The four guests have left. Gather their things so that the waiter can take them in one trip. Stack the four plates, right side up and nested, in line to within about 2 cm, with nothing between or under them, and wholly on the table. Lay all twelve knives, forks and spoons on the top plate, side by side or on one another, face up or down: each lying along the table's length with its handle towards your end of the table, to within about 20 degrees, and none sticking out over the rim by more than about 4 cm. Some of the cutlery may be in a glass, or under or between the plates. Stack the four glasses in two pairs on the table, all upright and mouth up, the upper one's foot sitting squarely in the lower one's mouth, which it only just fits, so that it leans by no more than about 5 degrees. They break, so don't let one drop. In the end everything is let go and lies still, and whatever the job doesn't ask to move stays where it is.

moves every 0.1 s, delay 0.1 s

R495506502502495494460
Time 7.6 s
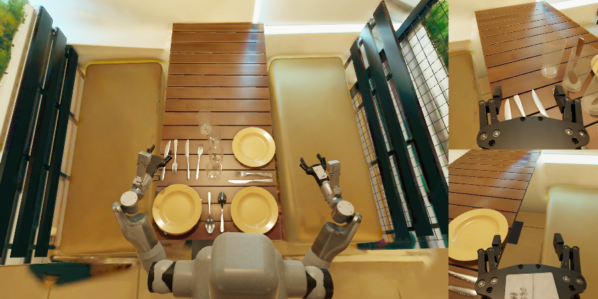C567 R594752352477526594597503524070e583777228 L434748359530525592595502469070e435777237

R490512504505490487460
R489518504504488485469
R489519504503488485488
R489518504504488485500
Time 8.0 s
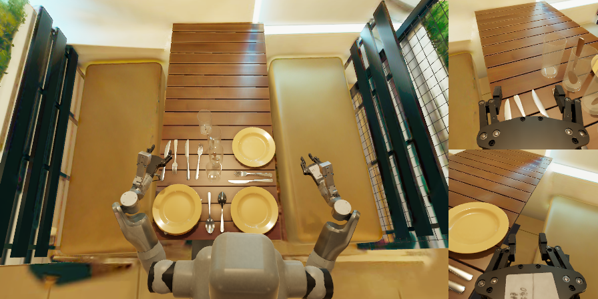C567 R590756354467524591590480538028e588775226 L434748359530525592595502469070e435777237

R488518504504488485500
R489519504504488485500
R489518504504488485500
R489518504504489485500
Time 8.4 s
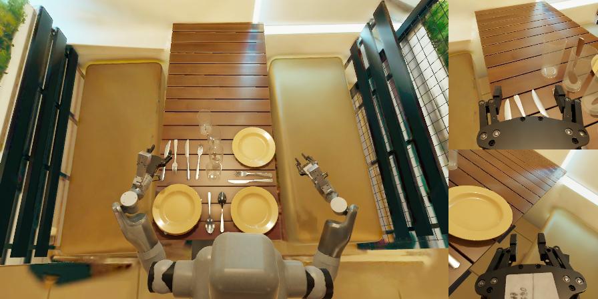C567 R585763355457526586576458550028e595773226 L434748359530525592595502469070e435777237

R489516504504488485500
R489516505504488485500
R490515506505488485500
R488515505505488486500
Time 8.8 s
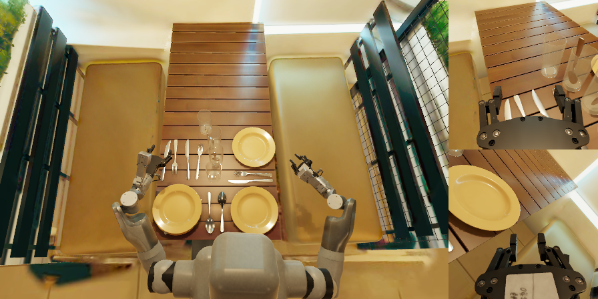C567 R580769357448530580554439558028e601770228 L434748359530525592595502469070e435777237

R489515505505488485500
R489515505505488485500
R490514505505489485500
R490514505505489485500
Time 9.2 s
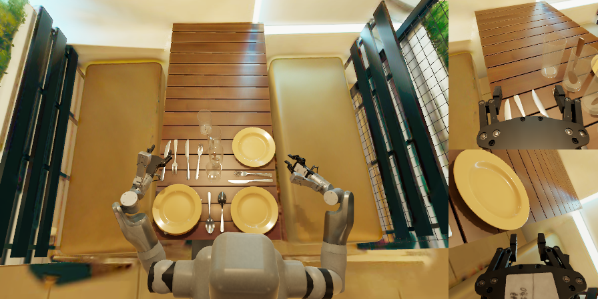C567 R575775359442536573529425559028e605767233 L434748359530525592595502469070e435777237

R489514505505488485500
R489514506505488485500
R490514506505488485500
R490513506505488485500
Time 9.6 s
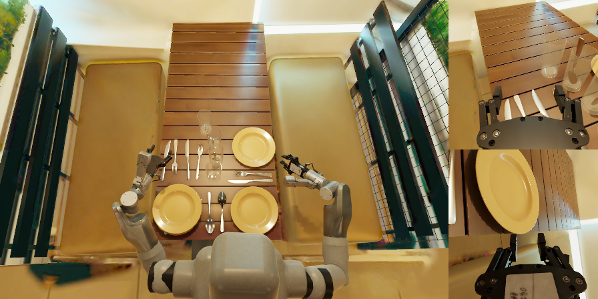C567 R570781360438543566501417556028e608765239 L434748359530525592595502469070e435777237

R490513506505488485500
R490512505505489487500
R492510505504491489500
R494508504503493491500
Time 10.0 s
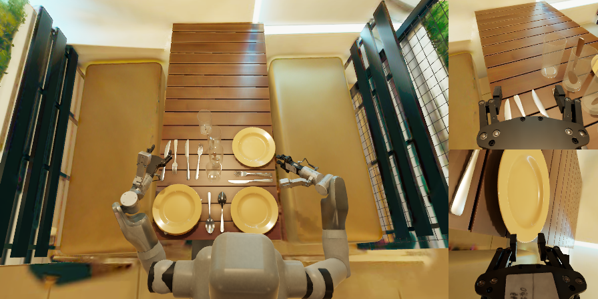C567 R566787362438551559476416548028e609764244 L434748359530525592595502469070e435777237

R497504503502496495500
R498504502501497496500
R498505503502496495500
R497505503502496494500
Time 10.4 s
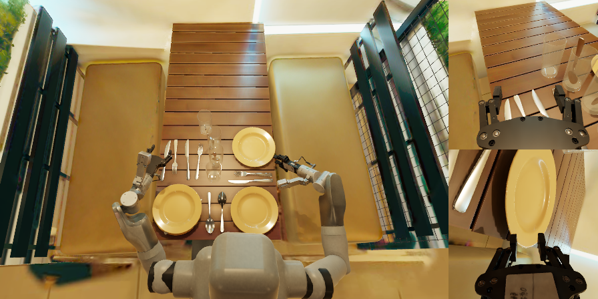C567 R565789363438554557466416543028e609763247 L434748359530525592595502469070e435777237

R496505503502496494500
R495505503502495494500
R497503503501497497500
R498500502
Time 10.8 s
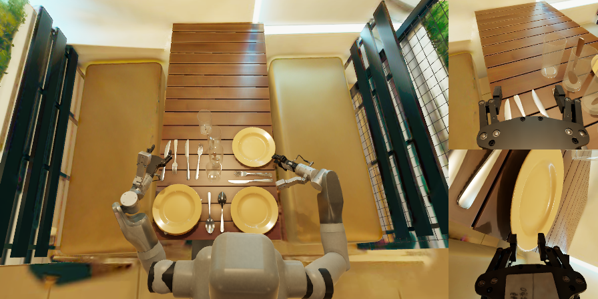C567 R564791364439557555458418539028e610762250 L434748359530525592595502469070e435777237

hold
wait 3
Re511490500
Re522480500
R503502499e527474501
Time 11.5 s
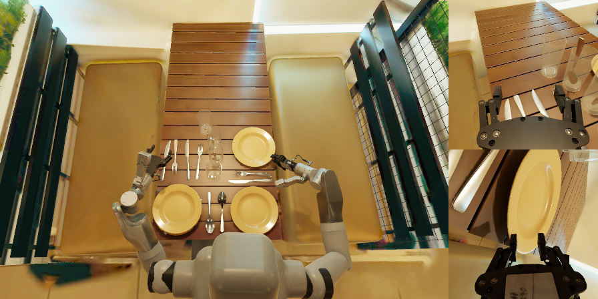C567 R563791364439556555459417539028e613759250 L434748359530525592595502469070e435777237

R503502499e525472502
R503501499e523471504
R503501499e521470505
R503501499e519469506
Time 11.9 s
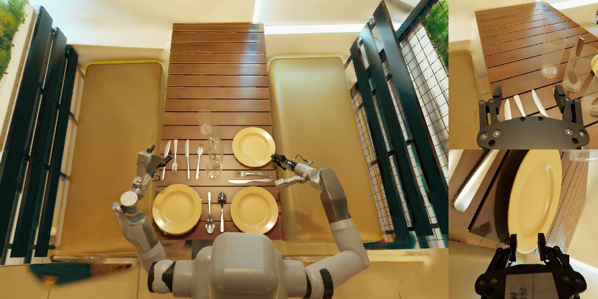C567 R563791364439557555459418539028e622747252 L434748359530525592595502469070e435777237

R502501499e517468508
R502500499e515466509
R502499499e513466510
R503499500e510466512
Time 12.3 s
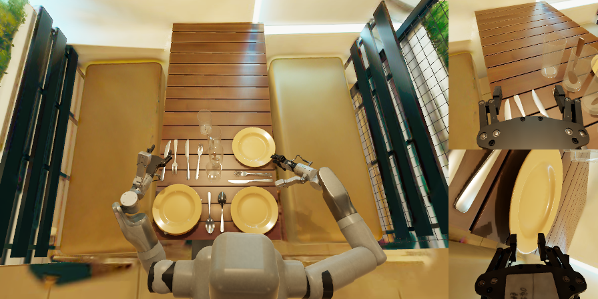C567 R563791364439557555459418540028e628735256 L434748359530525592595502469070e435777237

R503499501e508466513
R503499501e505466514
R504498501e503466514
R504498501e501466515
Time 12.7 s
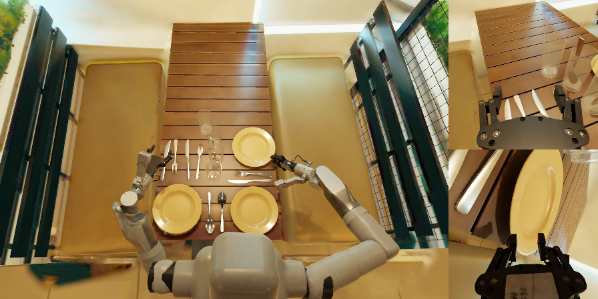C567 R563791364439557555459418540028e631721261 L434748359530525592595502469070e435777237

R503498501e498466516
R501498501e497473514
R500498501
hold
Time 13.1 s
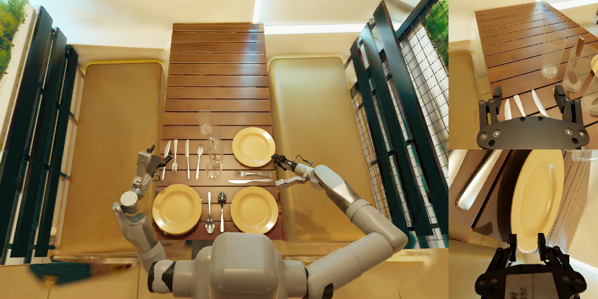C567 R564791364439558555458418539028e630712266 L434748359530525592595502469070e435777237

hold
hold
hold
R497507501
R495514503
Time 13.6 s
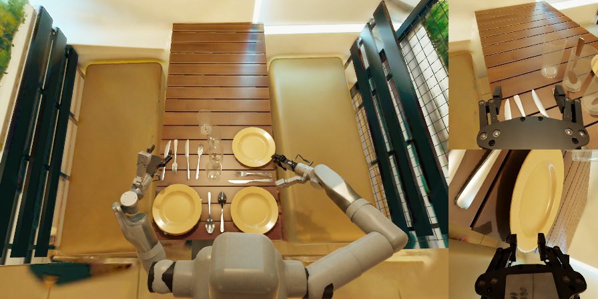C567 R563791365439557555458418539028e630712267 L434748359530525592595502469070e435777237

R495520503
R495521503
R492518506
R490516508
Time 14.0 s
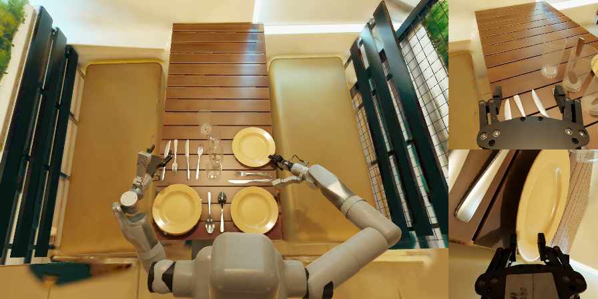C567 R560798367439557555458418539028e627714272 L434748359530525592595502469070e435777237

R491510508
R493506507
R497500504505500504486
R500497501509500509486
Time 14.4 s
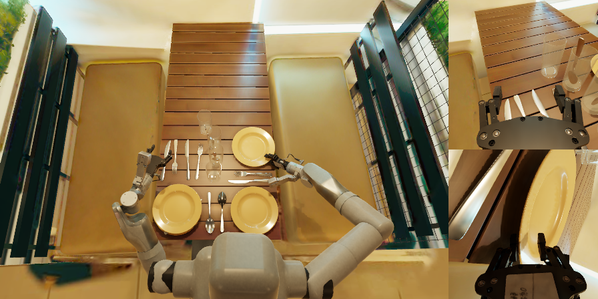C567 R555799370437553556460415536023e625717275 L434748359530525592595502469070e435777237

R505498498509501511478
R505496499509501511485
R504499499505500505495
R504505498
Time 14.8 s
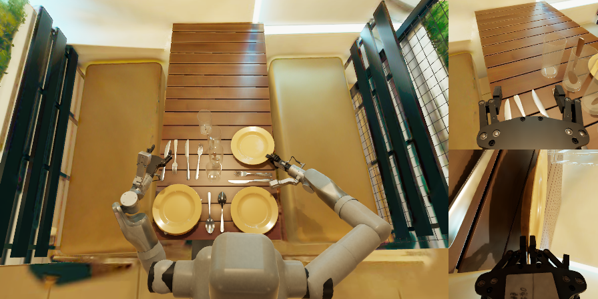C567 R556797370431537562473407525004e625720274 L434748359530525592595502469070e435777237

R503497499502500502500
R502490499504500505500
R503483500506501507498
R503479502507501508498
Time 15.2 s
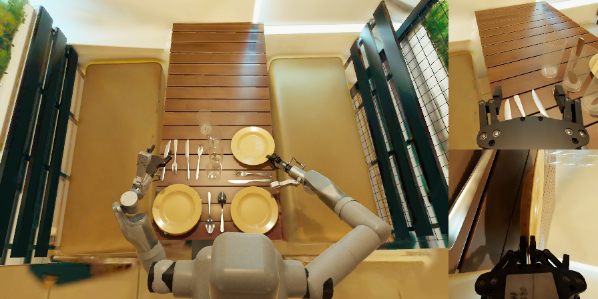C567 R556793369429529564479404520003e625721273 L434748359530525592595502469070e435777237

R502488501504500504498
R502497500
R502498501
R502498501
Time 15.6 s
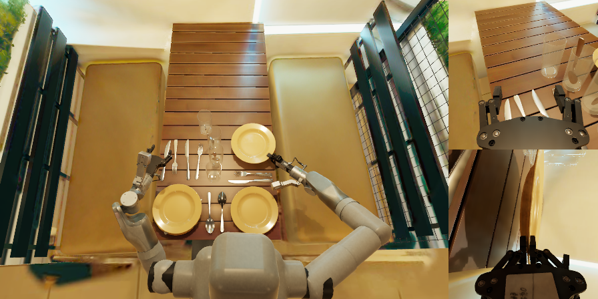C567 R556791369428525564482403517003e626721272 L434748359530525592595502469070e435777237

R502498501
R502498501
R502498501
R501498501
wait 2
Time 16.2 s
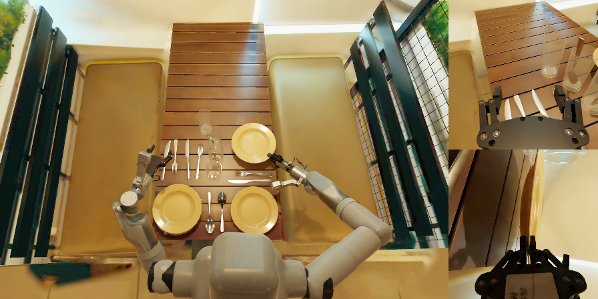C567 R557790369428525565482403517003e626721271 L434748359530525592595502469070e435777237

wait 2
R501497489500498500498
R501495477500497500498
R500496469499496500498
R499498467499494499498
R500499466500494499498
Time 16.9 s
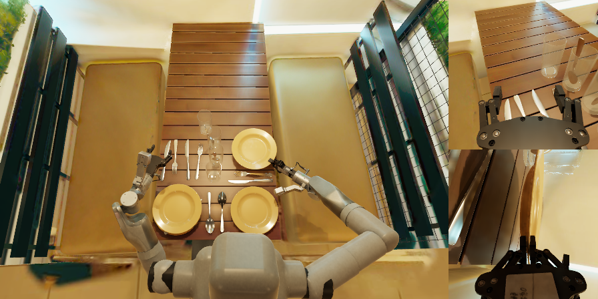C567 R557789358424526560480403516003e630718265 L434748359530525592595502469070e435777237

R500498467500495500498
R500499466499495500498
R500499466499494500498
R500499466499495500498
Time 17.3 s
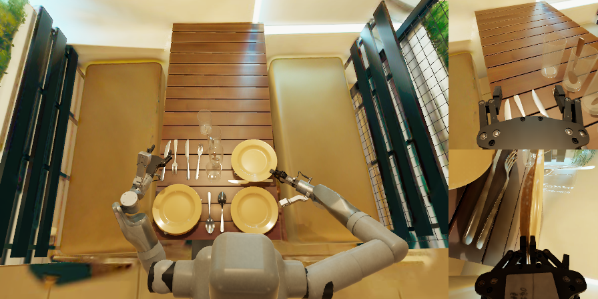C567 R558789344419527553478404515003e633716257 L434748359530525592595502469070e435777237

R499499466499495499498
R499499465499494499498
R500498466500495500498
R500498466500495500498
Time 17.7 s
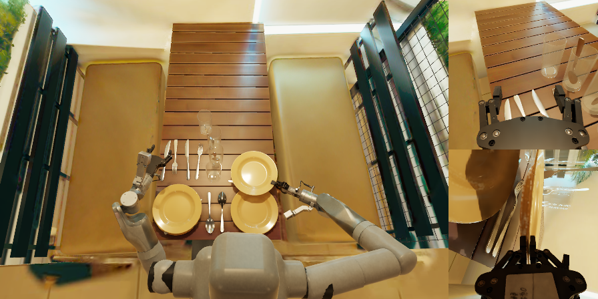C567 R558789330416528546475404513003e636713249 L434748359530525592595502469070e435777237

R499499465499495500498
R499499466499495500498
R500499466499495500498
R500500465499494500498
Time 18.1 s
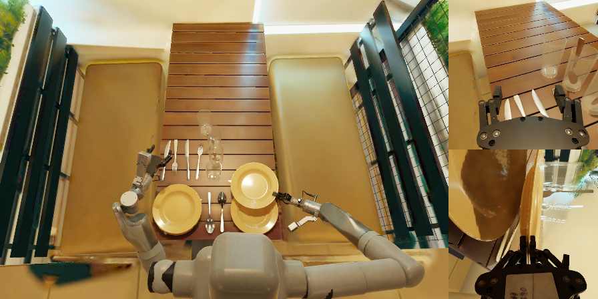C567 R559789316413529539473404512003e637711241 L434748359530525592595502469070e435777237

R499500465499494500498
R499500465499495499498
R499500465499495500498
R499506470499496500498
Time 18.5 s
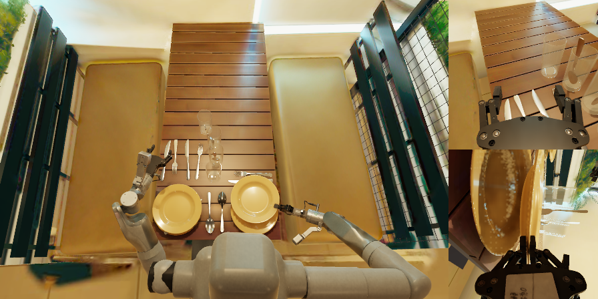C567 R559789302410530531471405509003e637709234 L434748359530525592595502469070e435777237

R499512474498496500498
R498514485
R499516495
R495514500498500493514
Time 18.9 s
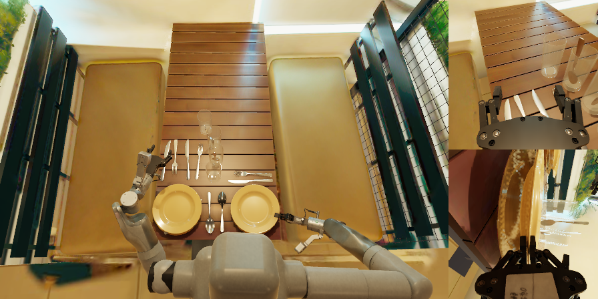C567 R559794296409531528471405509003e637709232 L434748359530525592595502469070e435777237

R492512502495500487510
R494501502495499485509
R499498500495499483500
R503497499496500486500
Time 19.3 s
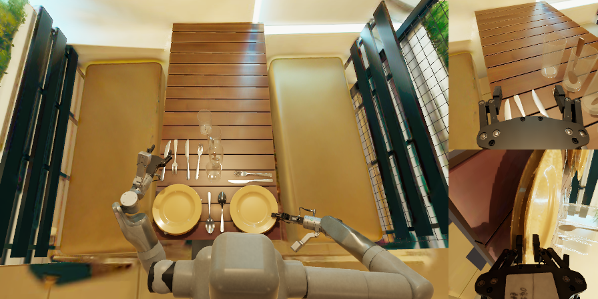C567 R558797296419553524449415517014e637708230 L434748359530525592595502469070e435777237

R505497499497500489500
R506498498499500494500
R507497498
R509499496
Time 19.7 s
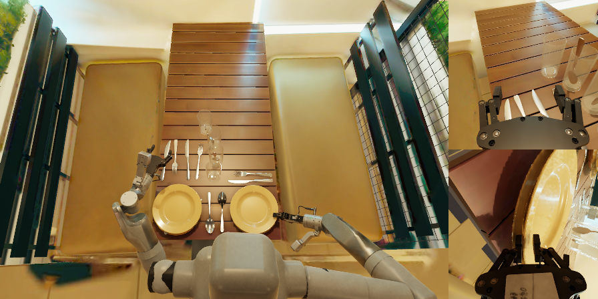C567 R561796295424561523442421519014e637707224 L434748359530525592595502469070e435777237

R510500497
R508501498
R508496498
R511491497500500501500
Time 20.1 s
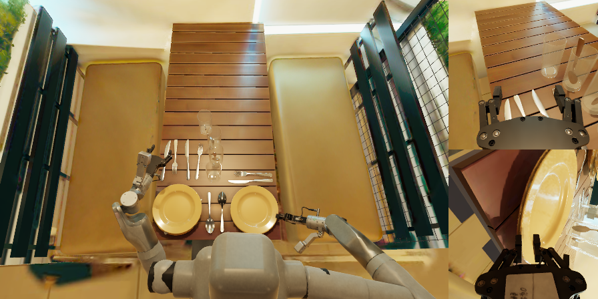C567 R564795294424561523442421519014e636706222 L434748359530525592595502469070e435777237

R508493498
R504499500
hold
hold
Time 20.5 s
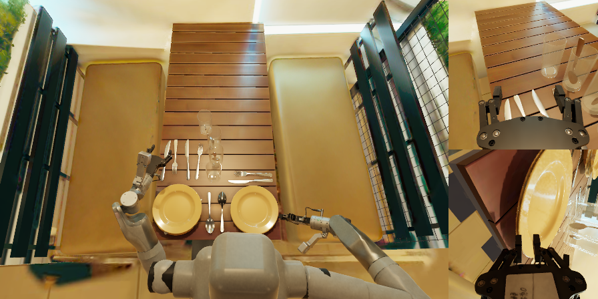C567 R566793294424560523443420518014e636706219 L434748359530525592595502469070e435777237

hold
hold
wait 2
R500502510500500501486
R500503520501500502486
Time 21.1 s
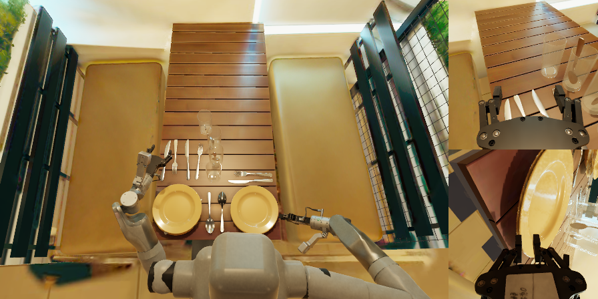C567 R566794295423560523443420519007e636706222 L434748359530525592595502469070e435777237

R500504528502500503494
R500505530501500503500
R499505531501500502500
R497505532501500503500
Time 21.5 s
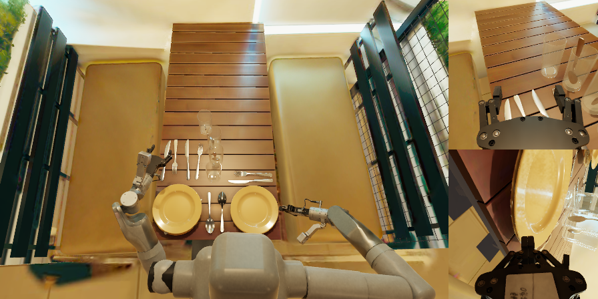C567 R565795307421556524447417517000e637709233 L434748359530525592595502469070e435777237

R495505531501500503500
R494506530501500502500
R490506528501500503500
R488506527501499503500
